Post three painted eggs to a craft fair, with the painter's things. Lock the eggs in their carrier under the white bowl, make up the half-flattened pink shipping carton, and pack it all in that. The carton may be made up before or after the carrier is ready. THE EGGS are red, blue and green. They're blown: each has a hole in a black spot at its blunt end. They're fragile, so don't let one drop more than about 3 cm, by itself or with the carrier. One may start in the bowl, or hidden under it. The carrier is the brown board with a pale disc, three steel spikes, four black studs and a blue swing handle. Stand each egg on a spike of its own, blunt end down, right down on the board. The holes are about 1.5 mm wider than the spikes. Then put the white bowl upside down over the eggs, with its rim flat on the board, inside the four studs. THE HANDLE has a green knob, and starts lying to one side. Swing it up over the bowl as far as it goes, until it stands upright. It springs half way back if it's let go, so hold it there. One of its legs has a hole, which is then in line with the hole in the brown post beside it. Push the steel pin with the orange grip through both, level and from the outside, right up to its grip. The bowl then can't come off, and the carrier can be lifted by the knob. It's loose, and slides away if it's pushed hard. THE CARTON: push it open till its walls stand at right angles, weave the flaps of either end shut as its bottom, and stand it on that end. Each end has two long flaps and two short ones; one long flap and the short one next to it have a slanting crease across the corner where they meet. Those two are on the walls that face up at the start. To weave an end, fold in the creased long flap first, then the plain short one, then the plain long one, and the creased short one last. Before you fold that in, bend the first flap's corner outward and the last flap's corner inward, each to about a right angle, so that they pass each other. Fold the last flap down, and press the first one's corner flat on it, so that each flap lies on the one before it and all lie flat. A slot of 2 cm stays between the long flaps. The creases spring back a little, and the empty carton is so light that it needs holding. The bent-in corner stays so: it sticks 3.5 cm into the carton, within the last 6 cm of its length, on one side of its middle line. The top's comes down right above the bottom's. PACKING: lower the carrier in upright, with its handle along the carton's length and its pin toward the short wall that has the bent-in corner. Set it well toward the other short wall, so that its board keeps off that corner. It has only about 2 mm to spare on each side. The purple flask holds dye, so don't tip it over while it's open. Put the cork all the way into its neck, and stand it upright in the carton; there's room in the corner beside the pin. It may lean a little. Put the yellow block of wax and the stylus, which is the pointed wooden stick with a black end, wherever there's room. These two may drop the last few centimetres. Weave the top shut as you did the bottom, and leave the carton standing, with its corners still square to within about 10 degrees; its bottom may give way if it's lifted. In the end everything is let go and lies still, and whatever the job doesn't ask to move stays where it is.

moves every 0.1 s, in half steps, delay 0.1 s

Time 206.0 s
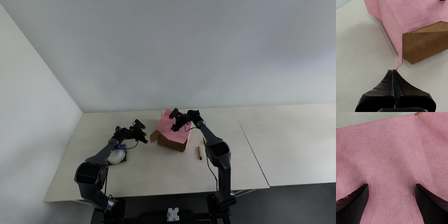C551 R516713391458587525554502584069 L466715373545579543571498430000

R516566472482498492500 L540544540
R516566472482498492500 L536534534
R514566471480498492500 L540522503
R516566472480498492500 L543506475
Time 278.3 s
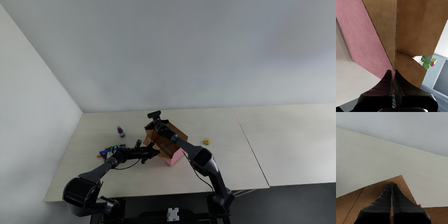C551 R480704394470566569592502538000 L492707335579551533539416538003

R483524504 L497512497
R483524504 L497514497
R487518501 L495514496
R487514499 L495512496
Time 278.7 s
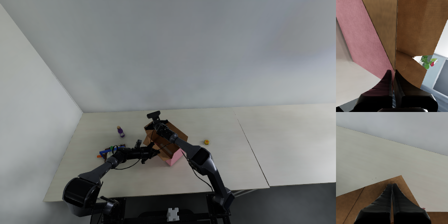C551 R479707395470567568592502538000 L492707335579551533539416538003

R490510498 L497512497
R490508498 L497514497
R491508496 L497512497
R491508496 L495512496
R491510496 L495512496
R491508496 L497514497
R491508496 L497512497
R491510496 L497512497
R491510496 L495514496
R491510496 L497512497
R491508496 L497512497
R491510496 L497512497
R491508496 L497514497
R491508496 L495514496
R491508496 L495512496
R491508496 L497512497
R491508496 L497514497
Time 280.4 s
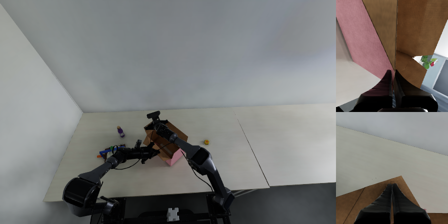C551 R479707396470567568592502538000 L492707335579551533539416538003

R491508496 L497514497
R493506497 L495512496
R496502498 L497512497
L497512497
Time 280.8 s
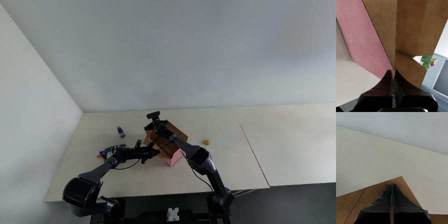C551 R479708396470567568592502539000 L492707335579551533539416538003

L495514496
R497500497 L497512497
R497500497 L497514497
R508476482 L495514496497500503540
R519454469500498500500 L497512497497500503540
R527436457 L499508497498500504540
R541430448501494503500 L489470491502500501521
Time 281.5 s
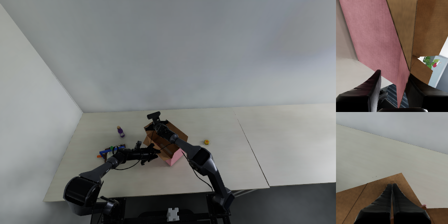C551 R480705393469567568592502539000 L491711334578554531541418540046

R552442442502492501500 L478442480503500499508
R558456439500492500500 L470422473
R563462442502492501500 L458434476504502506500
R567464443502492501500 L447452482507502514500
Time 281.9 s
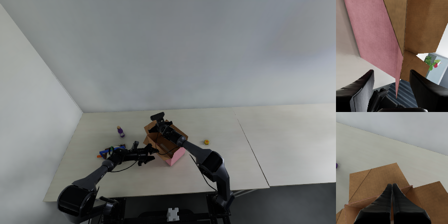C551 R487698384467567567590502543000 L487705331577555532542419540054

R567466443503492503500 L439464490511502520500
R565466442503492503500 L437474500512500524500
R566470441503490503500 L438482509513500527500
R566472441504490502500 L437488515515500528500
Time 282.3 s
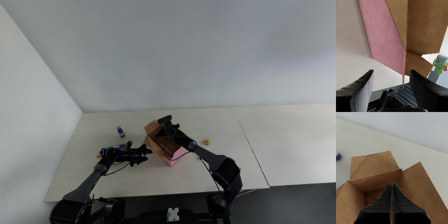C551 R498693374464566566588502547000 L476703329570563533552423538054

R566474441504490502500 L437490515516500530500
R566476441504492502500 L437490517516500530500
R566478441503492503500 L438490520516498530500
R566482439503492503500 L437488522516498530500
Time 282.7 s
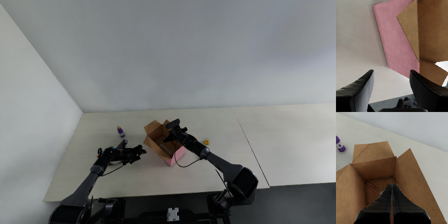C551 R508689365460565564586502551000 L465706330558573536565432534054

R566484439504490502500 L435488521517498531500
R566484439504490502500 L434488524518498529500
R566486439504490502500 L433488526520496530500
R567490437501490503500 L432488528519496532500
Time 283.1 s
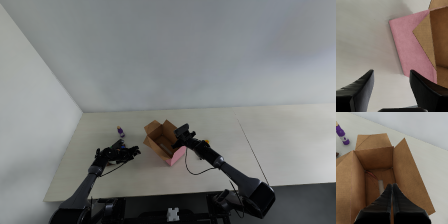C551 R520686354455563563583502556000 L453708332544581539577444531054

R565494436502490501500 L430486527519498532500
R565500432500490500500 L430488527519496532500
R566504430500490500500 L430486527519496532500
R564506429498490499500 L430488527519496532500
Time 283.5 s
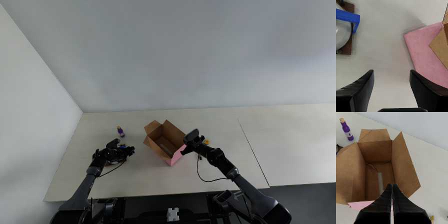C551 R531685344452562563580502560000 L442710334529585545586457527054

R561510430497488501500 L429490525519496532500
R560514429499488502500 L430492523519496532500
R558516429499486502500 L429490525519496532500
R531512446499488502500 L427490526520496534500
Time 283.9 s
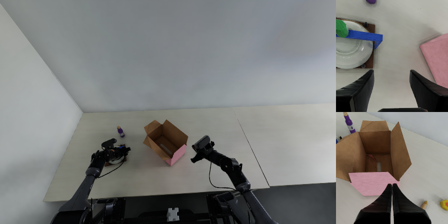C551 R543686335450562561578501562000 L431712336513586549592471525054

R506506466499488502500 L427488526520496534500
R492502482499492502500 L433488526519496532500
R494502489 L454484522516496519500
R496502490 L464484520513496516500
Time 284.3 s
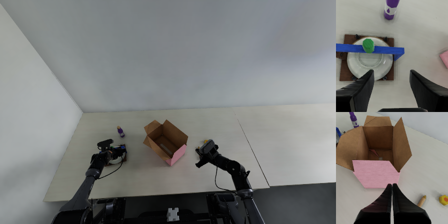C551 R545686332448562560576501565000 L421713338500584554596485524054

R494502489 L468486519512498514500
R494502489 L467488517512498514500
R494502489 L471488518512498514500
R493502491 L475488518511498511500
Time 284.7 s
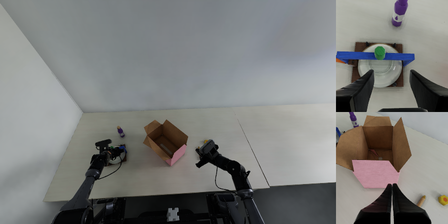C551 R545686332449562560576500565000 L415714339492582557597492524054

R494502489 L478488517510496508500
R494502489 L481488516510498508500
R494502489 L479486515510498508500
R493502491 L483486515510498506500
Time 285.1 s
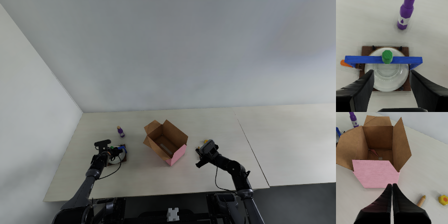C551 R545686332449562560576500565000 L412714340488581558597497524054

R493502491 L488486514509498504500
R493502491 L494486515508498501500
R493502491 L496484514506498500500
R493502491 L499484513507498499500
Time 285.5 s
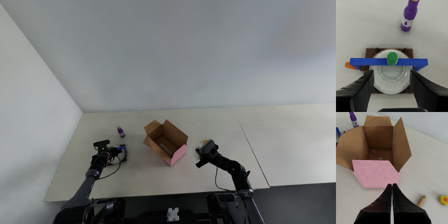C551 R545686332449562560576500565000 L410714340486580559597499524054

R493502491 L499484513507498499500
R493502491 L499484513507498499500
R497502492 L499482513507498499500
R498502495 L499482513507498499500
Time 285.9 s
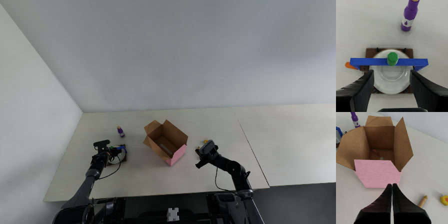C551 R544686331447561559575501566000 L410714340486580559597499524054

L499484513506498500500
L499484513506498500500
L499482513507498499500
L501484513507498499500
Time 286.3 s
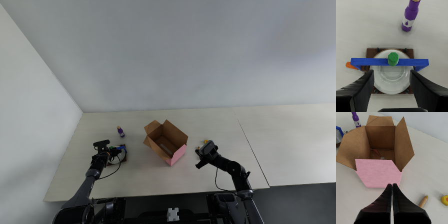C551 R544687331447561559575502566000 L410714340486580559597499525054

L502484512507498499500
L501482513507498499500
L501484513507500499500
L501484513507500499500
L499484513506500500500
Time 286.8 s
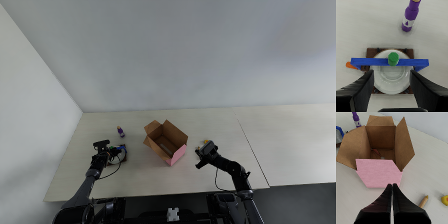C551 R544687330447561559575502566000 L410714340486580559597499525054

L501482513507498499500
L499484513507498499500
L500484511507498499500
L499484513507498499500
L499484513507498499500
L499484513507498499500
L499484513507498499500
L499484513507498499500
L498494525503498499486
L495504539499500497486
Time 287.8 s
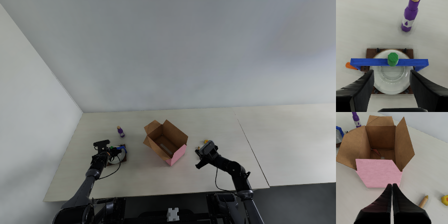C551 R544687331447561559575502566000 L410714341486580559597499525048

L494502534499500497493
L493504534
L494506530501500498500
L493510532
